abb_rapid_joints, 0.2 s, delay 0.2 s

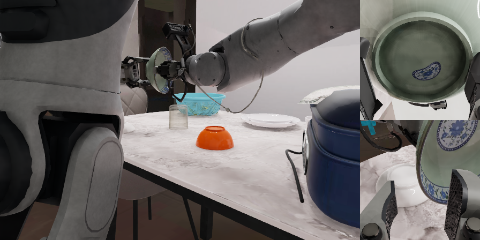R joints -92 -29 47 -122 -60 -7 -19, 285 -43 220, 49 87 0, 87 -49 0, 37. L joints 69 -50 -50 -92 -34 -24 -44, 370 37 217, 21 -98 3, -17 0 99, 67. Camera -469 -392 222, 92 35 -18, 36 -93 0
T_ROB_R: MoveAbsJ [-91.9,-28.7,47.5,-122.5,-60.0,-7.2,-19.3], vmax, fine, tool0;
T_ROB_R: g_MoveTo 37.4;
T_ROB_L: MoveAbsJ [69.2,-50.2,-49.6,-91.6,-34.0,-23.6,-44.2], vmax, fine, tool0;
T_ROB_L: g_MoveTo 66.9;

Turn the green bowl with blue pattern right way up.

T_ROB_R: MoveAbsJ [-91.1,-29.8,47.2,-121.9,-60.2,-7.4,-18.8], vmax, fine, tool0;
T_ROB_R: g_MoveTo 38.3;
T_ROB_L: MoveAbsJ [69.3,-50.2,-49.6,-91.8,-34.2,-23.9,-44.2], vmax, fine, tool0;
T_ROB_L: g_MoveTo 45.0;
